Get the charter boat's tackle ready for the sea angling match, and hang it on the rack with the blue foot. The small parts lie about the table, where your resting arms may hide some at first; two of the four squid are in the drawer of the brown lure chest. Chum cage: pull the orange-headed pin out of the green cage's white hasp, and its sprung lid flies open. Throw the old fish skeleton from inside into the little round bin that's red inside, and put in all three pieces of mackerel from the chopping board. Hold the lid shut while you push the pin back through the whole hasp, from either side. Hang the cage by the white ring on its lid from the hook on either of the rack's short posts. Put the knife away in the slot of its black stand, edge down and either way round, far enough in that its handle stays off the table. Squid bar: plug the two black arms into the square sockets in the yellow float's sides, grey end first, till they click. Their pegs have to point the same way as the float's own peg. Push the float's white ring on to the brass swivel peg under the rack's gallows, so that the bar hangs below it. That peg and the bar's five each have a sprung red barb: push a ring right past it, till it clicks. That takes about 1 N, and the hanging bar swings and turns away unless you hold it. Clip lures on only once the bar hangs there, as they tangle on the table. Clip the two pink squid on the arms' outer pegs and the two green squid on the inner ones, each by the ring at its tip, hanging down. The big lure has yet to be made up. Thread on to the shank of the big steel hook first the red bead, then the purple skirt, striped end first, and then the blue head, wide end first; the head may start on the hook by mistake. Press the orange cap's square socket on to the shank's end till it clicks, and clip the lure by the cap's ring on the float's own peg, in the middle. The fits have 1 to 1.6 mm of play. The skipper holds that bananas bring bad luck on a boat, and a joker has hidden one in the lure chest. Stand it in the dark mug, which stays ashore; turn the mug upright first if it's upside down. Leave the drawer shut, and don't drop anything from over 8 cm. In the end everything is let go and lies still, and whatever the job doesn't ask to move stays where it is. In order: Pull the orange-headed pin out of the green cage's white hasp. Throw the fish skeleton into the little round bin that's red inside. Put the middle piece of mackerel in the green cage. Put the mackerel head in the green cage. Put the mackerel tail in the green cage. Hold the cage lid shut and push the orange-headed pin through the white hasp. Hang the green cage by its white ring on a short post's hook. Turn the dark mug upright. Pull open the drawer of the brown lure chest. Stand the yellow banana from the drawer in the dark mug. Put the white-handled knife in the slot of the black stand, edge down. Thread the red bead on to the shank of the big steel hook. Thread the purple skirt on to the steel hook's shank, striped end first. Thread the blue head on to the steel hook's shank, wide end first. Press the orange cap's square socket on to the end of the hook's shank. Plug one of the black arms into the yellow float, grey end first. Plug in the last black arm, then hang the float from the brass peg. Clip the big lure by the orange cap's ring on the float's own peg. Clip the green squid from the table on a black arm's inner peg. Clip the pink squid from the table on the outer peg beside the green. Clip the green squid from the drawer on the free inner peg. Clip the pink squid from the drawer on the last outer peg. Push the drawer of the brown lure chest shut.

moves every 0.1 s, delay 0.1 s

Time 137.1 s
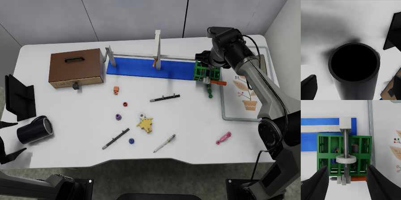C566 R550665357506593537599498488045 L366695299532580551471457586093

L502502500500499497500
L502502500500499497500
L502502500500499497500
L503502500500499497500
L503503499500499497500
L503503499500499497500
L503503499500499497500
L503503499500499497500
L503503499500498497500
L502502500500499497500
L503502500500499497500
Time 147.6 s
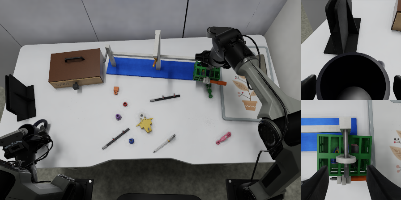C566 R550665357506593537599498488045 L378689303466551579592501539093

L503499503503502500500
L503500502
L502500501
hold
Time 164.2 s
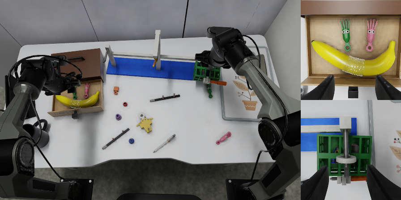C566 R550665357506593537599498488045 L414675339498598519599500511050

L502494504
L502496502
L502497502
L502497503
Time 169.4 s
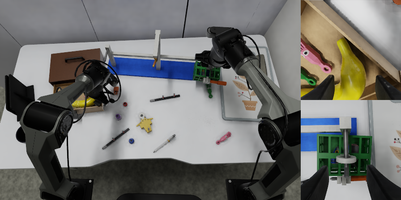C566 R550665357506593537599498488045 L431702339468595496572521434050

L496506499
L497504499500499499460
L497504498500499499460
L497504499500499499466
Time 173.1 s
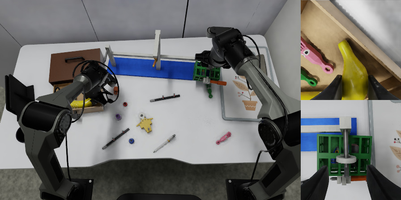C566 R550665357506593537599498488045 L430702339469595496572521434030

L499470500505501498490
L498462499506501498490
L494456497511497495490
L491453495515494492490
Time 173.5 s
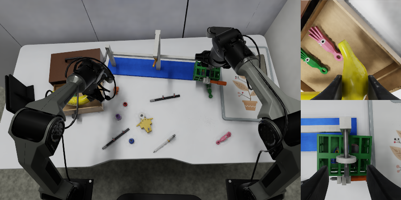C566 R550665357506593537599498488045 L430689339472596504573524436030

L486450493521488488490
L483448493527485485490
L482446494531482483490
L481445495533481482490
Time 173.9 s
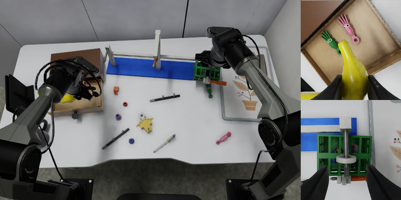C566 R550665357506593537599498488045 L423671335483595526585527455030

L478446494532479481490
L475448493531478479490
L470453490530477476490
L466456487530476473490
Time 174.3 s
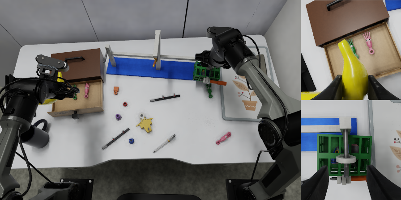C566 R550665357506593537599498488045 L414653331493584554598516488030

L462460485529476472490
L458462484528476471490
L456463483528475470490
L456463482528476469490
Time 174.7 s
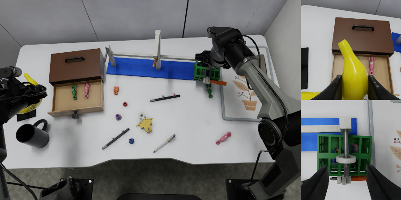C566 R550665357506593537599498488045 L398641324498565576596481519030

L457463481527476469490
L457463481527477469490
L457473480524475468490
L457483480520474467490
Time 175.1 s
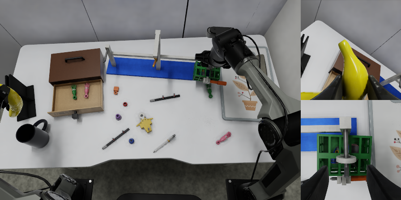C566 R550665357506593537599498488045 L383629316490541591575443534029

L457506481510472462490
L456523481503471459490
L462532484498474462490
L467534486496477467490
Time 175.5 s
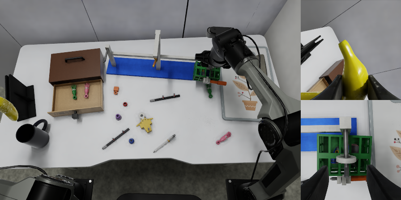C566 R550665357506593537599498488045 L371631311480539590538419544029

L474527489496483476490
L479519492496487483490
L485510495497492491490
L489505498499495496490
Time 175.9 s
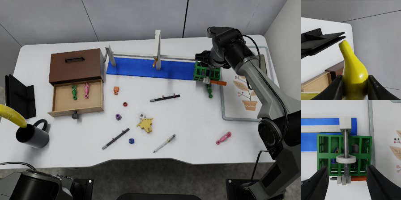C566 R550665357506593537599498488045 L365640307476550583505415552029

L492502499
L493502500
L493502500
L493502500
L493502500
L493502500
L494502500
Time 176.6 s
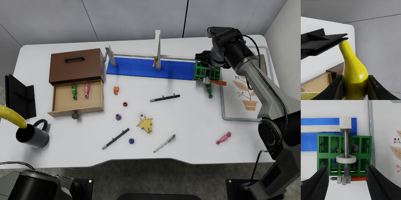C566 R550665357506593537599498488045 L364641306476550583504415553029

L495501500
L496499500
L497499500
L497499501
L498499501
L498499501
L498499501
L498499501
L498499501
L498499500
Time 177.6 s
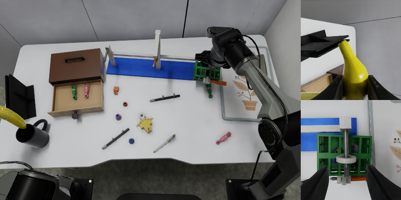C566 R550665357506593537599498488045 L363641306475550583503415553029

hold
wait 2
L500504498499499502490
L501509496499498504490
L502518493498497505490
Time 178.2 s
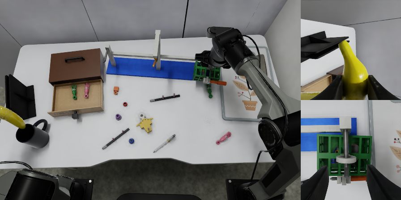C566 R550665357506593537599498488045 L362642306473551582503415553029

L504523491498497506490
L505526491499498505490
L506527492499499503490
L506528493
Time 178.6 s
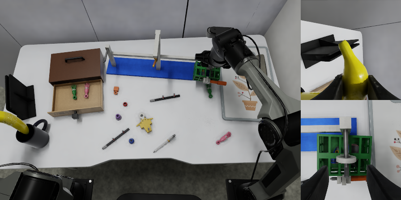C566 R550665357506593537599498488045 L363651303469551580504416555029

L506528493
L506527494
L505527494
L504525495
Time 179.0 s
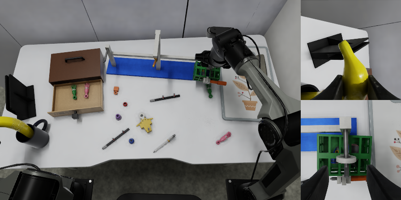C566 R550665357506593537599498488045 L365660301468551580505417555029

L504522496
L504518497
L504515497
L504516497
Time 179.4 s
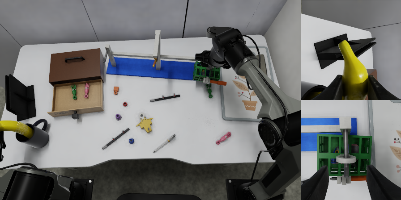C566 R550665357506593537599498488045 L364664300467549580505416554029

L505519496
L505518496498502499490
L506516496497503499490
L507515496496503499530
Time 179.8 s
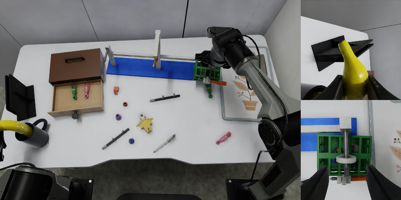C566 R550665357506593537599498488045 L364664300466546582506414551029

L507515497496502499530
L507515497496502499523
L506508499498502499500
L506506500
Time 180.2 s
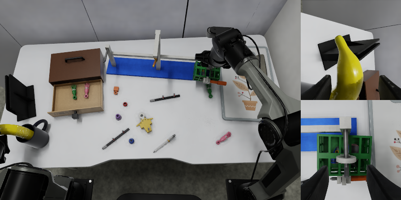C566 R550665357506593537599498488045 L364667299466549580505416554058

L506506500
L506506500
L506505500
L506505500
L506505500
L506505500
L506505499
L505504499
L503503500
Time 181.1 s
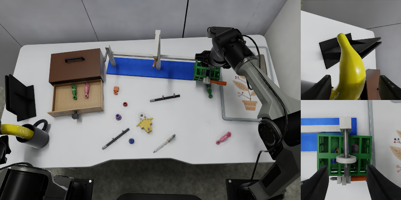C566 R550665357506593537599498488045 L365668299467550580505416555058

L503502501
L503501501
L502501501
L502501500
L502501500
L502501501
L502501501
L502501501
L502501500
L502501500
L502501501
L502501501
L502501501
L502501500
L502501500
L502501500
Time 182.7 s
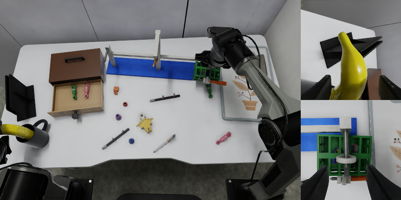C566 R550665357506593537599498488045 L365668299467550580505416555058

L502500501
L502500501
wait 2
R501494500506500501507 L505493492
R503486499512500503507 L508486484
R507480498518500504500 L510480479
R511476498521501505500 L511477479
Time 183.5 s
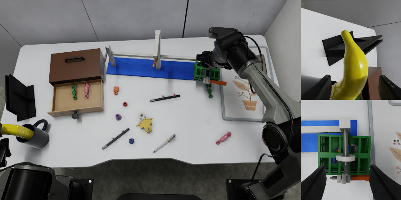C566 R550662356504589545599501489051 L367666295468551580504416555058

R525488491512502504500 L508478482
R538502485502502503500 L507481486
R551516478492502501500 L504487492
R554524473485502501500 L502491496
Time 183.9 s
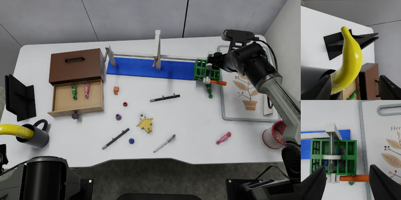C566 R561660351503586552599505486051 L370662290469551580504416554058

R555527470482502501500 L500494499
R556528466480502501500 L499494500
R556529465480502501500 L499494500
R556529464479502501500 L499494500
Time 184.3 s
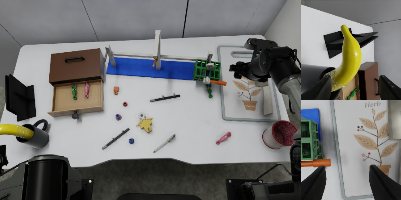C566 R578666344503593537598504483051 L370661289469551580504416554058

R556531464478502502500 L499494500
R555533464478501502500 L498494500
R552533466479501502500 L498495500
R550533469481501502500 L499496500
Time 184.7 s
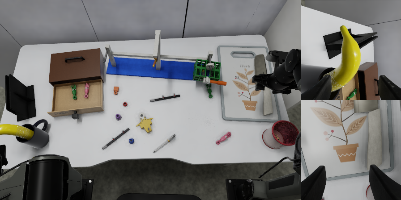C566 R600676332503599513598500479051 L370661289469551580504416554058

R536536478486501502500 L500496500
R523538485491501502500 L500496500
R512533491495500501500 L499497500
R507528494497500500500 L499497500
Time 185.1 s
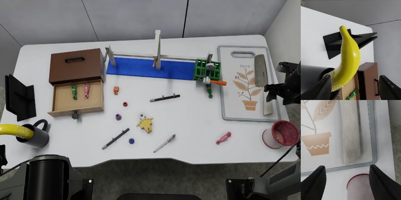C566 R609686326501600502597500477051 L370661289469551580504416554058

R505519497 L499497500
R504512498 L499497500
R503507497 L499497500
R503506497 L499497500
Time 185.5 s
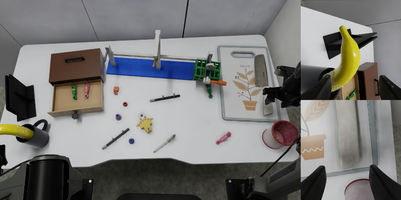C566 R609689326501600501597500478051 L370661289469551580504416554058

R503506496 L499497500
R503506496 L500498500
R503506497
R502506497
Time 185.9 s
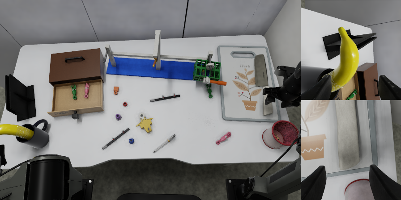C566 R609689326501600501597499477051 L370660289468550580505416554058

R502506496
R502506496
R502506497
R503506497
R503506497
R502506497
R503506497
R503506497
R503506497
R503506497
R502506497
R502505497
R501503498
R501502498
R501502499
R501502499
R500502499
R500512498
R500521498498500500500
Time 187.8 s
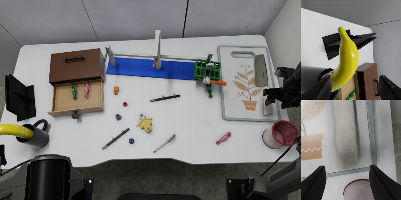C566 R610691326501600501597499477051 L370660289468550580505416554058

R500529497497500500500
R500532497497501500500
R499527498
R499522499
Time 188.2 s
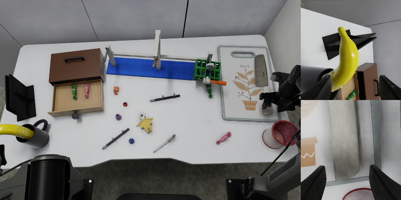C566 R610700325501600498598499478051 L370660289468550580505416554058

R499513500
R499506500
R499503500500500500460
R499502499499500500460
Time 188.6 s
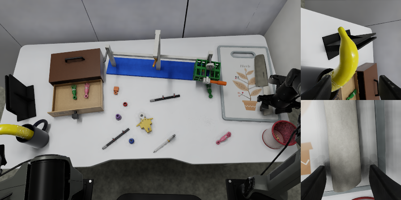C566 R610703325501600498597499478037 L370660289468550580505416554058

R499502499499500500463
R498502499499500501465
R499502499499500500465
R499502499499500500465
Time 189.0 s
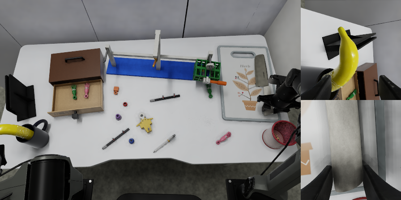C566 R610703325501600498597499478035 L370660289468550580505416554058

R498502499
R498502499
R499498499
R498495499
R498495499
R499496500
R499496500
R499496500
R499496500
R499496500
R499496500
R499496500
R500497500
R500498500
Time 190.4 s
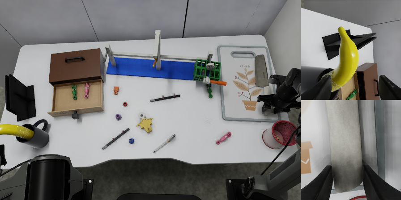C566 R610702325501600497597498478035 L370660289468550580505416554058

R500498501
R499498501
R499498501
R500498500
R500498500
R500498500
R500498501
R500498501
R500498501
R500498501
R500498501
hold
R500490500
R500482500
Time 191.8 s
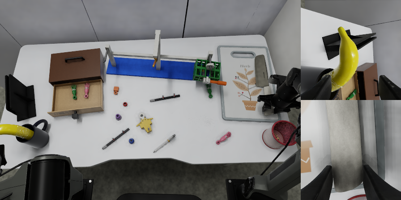C566 R610702324501600497597499478035 L370660289468550580505416554058

R499469500502500499490 L506500511500507501484
R499460501505500498490 L513500522500514502484
R494451495511498495490 L524500537500524503493
R489447488516497493490 L531501546500531503500
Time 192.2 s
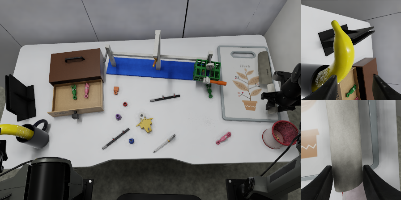C566 R609692323502600498597498478035 L373660294475550583511417554043

R479448482520491490490 L538501549501534504500
R472452481523486489490 L543501548502534504500
R459463490521474488490 L549502545503534503500
R449471497518464487490 L552502543503534503500
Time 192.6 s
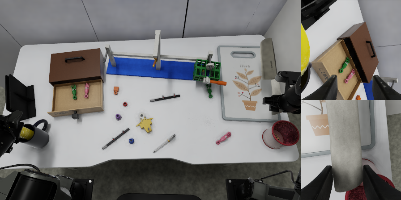C566 R599673314512597521599490490035 L388661311510550586536417543043

R439479503514455486490 L556502538503534503500
R434483505513451486490 L559502534504534503500
R432484506512450486490 L562503528504533502500
R430484505512449487490 L564503524504533502500
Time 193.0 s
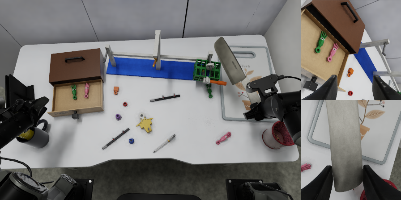C566 R578667313509592538588474541035 L408662323542548577552418523043

R429483505512449487490 L566503519504532502500
R428483505512449487490 L568503514505532501500
R427483504511449487490 L569504508505531501500
R426482503511449488490 L569504504505530500500
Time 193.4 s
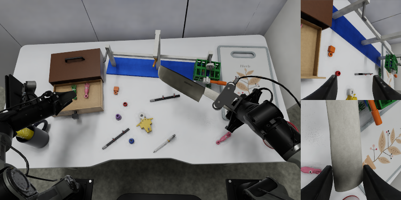C566 R556663312498587548545458579035 L431663327566547559558419499043

R423481504511449489490 L569504498505530500500
R422482504511449489490 L568504494504530500500
R423486504510451489490 L567505488504529500500
R424489504510452490490 L567505483504529499500
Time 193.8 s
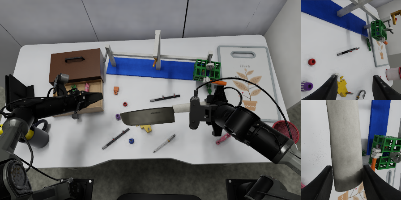C566 R534657312482585550489448585035 L455664325582545534554420476043

R433506510508462493490 L566505477505528499500
R440522515506472496490 L564505474505528498500
R452532517504483500490 L554505475504524498500
R461533517503490503490 L544505477503520498500
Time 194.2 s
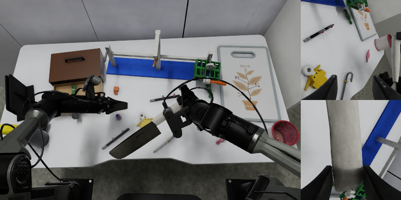C566 R516663316473585546455447571035 L476666317590543509543421456043

R471525514502494504490 L531503482502514499500
R478520511501496504490 L523502487502511499500
R485511506501498504490 L514501494501506499500
R490505504501499504490 L508502498500503499500
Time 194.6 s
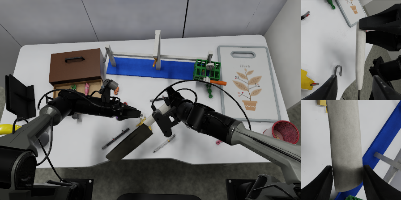C566 R510670319470584546450445567035 L484666312590543498536422449043

R493502503500500504490 L504502499
R494502502500500503490 L503501500
R494503502500500503490 L503501500
R494502502500500503490 L503501500
R494502502500501503490 L503501500
R494502502500501503490 L503501500
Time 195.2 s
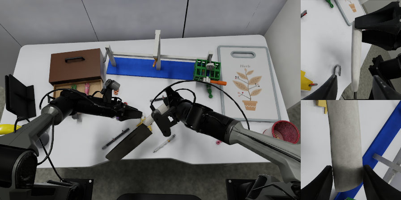C566 R510670320470583546450445567035 L484666311590543497536422449043

R494502502500501504490 L503501500
R494502501499500504490 L503500500
R494502501499500504490 L502500500
R494502501500500503490
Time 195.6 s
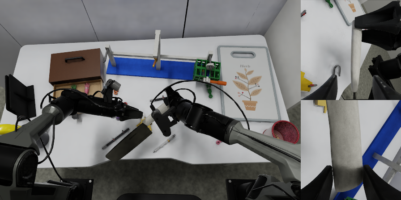C566 R510670320470583547450445566035 L485667311590543497535421449043

R494502501500500503490
R494502501499501504490
R494502501499501504490
R494502501499500504490
R494502501499500504490
R494502501500500503490
R494502501500501504490
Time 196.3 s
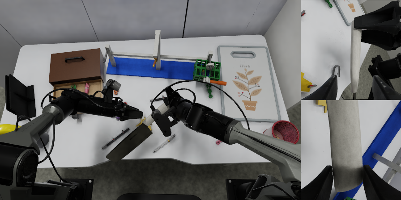C566 R510670320470583546449445566035 L485667311591542496535421449043

R494502501499501504490
R494502501499501504490
R493502501500500504490
R493501501500500503490
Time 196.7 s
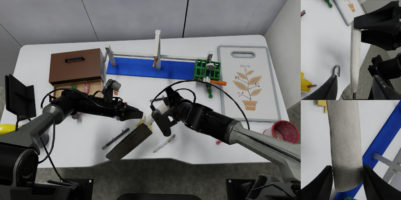C566 R510670320470583546450445567035 L485667311591542496535421449043

R493502501499500504490
R494502501499500504490
R493502501500500503490 L505502499500500499500
R494502501500501504490 L510505498500500498500
R494502501499501504490 L516509498499500496500
R494502501499501504490 L520513498499500496500
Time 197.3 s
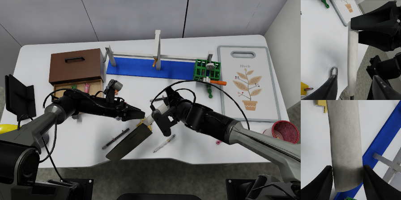C566 R510670320470583546450445567035 L488667311592539495531420449043

R493501501500500504490 L519514498498499497500
R493501501500500503490 L518514498
R493502501500500503490 L514512499
R494502501499500504490 L512511499
